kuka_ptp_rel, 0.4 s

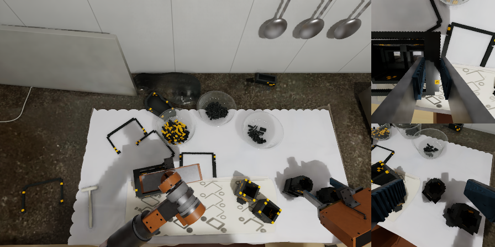R joints 106 -86 -82 -123 22 100 -20, 433 -263 153, 62 25 -74, 38 -93 1, 85. L joints -116 -94 138 -102 -8 116 -62, 485 183 93, 20 4 -98, 20 -98 0, 19. Camera 376 146 798, 38 -1 -92, 0 -100 1

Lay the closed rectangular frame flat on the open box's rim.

R: GRIP(85.8)
L: PTP_REL {A1 1.07, A2 0.67, A3 0.61, A4 0.85, A5 0.92, A6 -1.55, A7 -0.32}
L: GRIP(0.0)
